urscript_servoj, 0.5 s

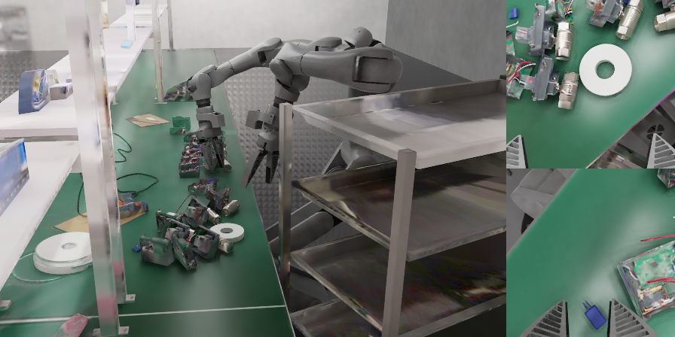R joints 4 -63 -110 -76 16 27 75, 466 -299 67, -17 28 -95, 82 57 2, 41. L joints -58 81 138 -142 -139 70 56, 363 258 209, 30 2 -96, -64 -74 -21, 119. Camera 528 1787 815, -9 -93 -34, -99 10 0
servoj([0.0775, -1.1028, -1.9209, -1.3332, 0.2816, 0.4630, 1.3018]) # right
rq_move(169) # right
servoj([-1.0109, 1.4196, 2.4067, -2.4791, -2.4309, 1.2201, 0.9693]) # left
rq_move(2) # left

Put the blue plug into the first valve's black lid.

servoj([0.2858, -0.9985, -2.1570, -1.4052, -0.0412, 0.6539, 1.1008]) # right
rq_move(170) # right
